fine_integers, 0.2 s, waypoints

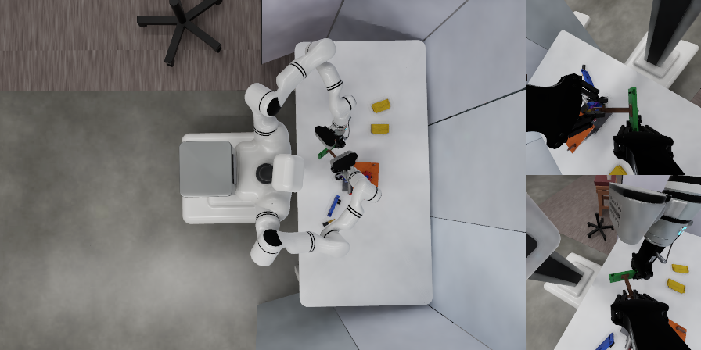R 289 56 184, -17 38 -91, 89 46 3, 18. L 291 131 122, 4 -33 -94, -59 75 -29, 10. Camera -17 -50 2007, 0 3 -100, 100 -2 0
28867,5601,18430,-14254,-23709,-3440,1850,29147,13072,12237,9588,-28811,5110,989

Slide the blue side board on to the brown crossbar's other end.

28666,3054,20032,-15459,-22970,-4177,1845,26200,18698,10215,12795,-27477,3754,0
